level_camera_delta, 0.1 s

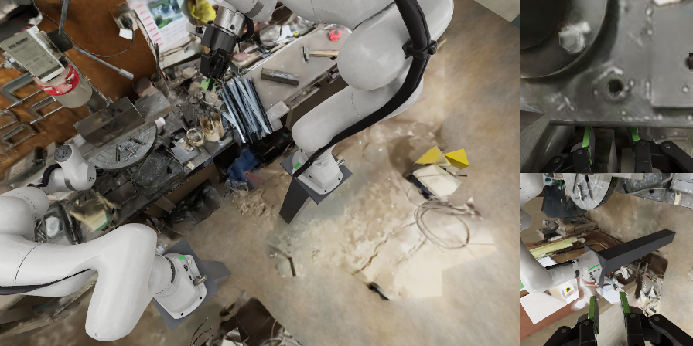R -170 644 542, -42 61 -67, 33 79 52, 30. L -717 1158 473, 4 97 25, 70 15 -70, 43. Camera 1179, 0 94 35, 100 0 0

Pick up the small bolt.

R500500500500500500501 L501498499500500500494
